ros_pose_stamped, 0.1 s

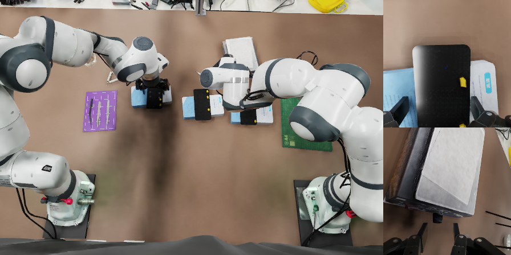R 532 -216 44, 45 -58 -68, 30 -62 72, 40. L 448 220 31, -1 2 -100, 2 -100 -2, 88. Camera -150 25 1118, 36 1 -93, 3 -100 0
right_pose: {position: {x: 0.5317, y: -0.2158, z: 0.0444}, orientation: {x: 0.887, y: 0.233, z: 0.157, w: 0.367}}
right_gripper: {position: 0.0397}
left_pose: {position: {x: 0.4484, y: 0.2198, z: 0.0310}, orientation: {x: -1.000, y: -0.012, z: 0.005, w: 0.009}}
left_gripper: {position: 0.0878}

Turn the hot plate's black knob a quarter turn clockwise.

right_pose: {position: {x: 0.5429, y: -0.2164, z: 0.0328}, orientation: {x: 0.883, y: 0.234, z: 0.167, w: 0.371}}
right_gripper: {position: 0.0398}
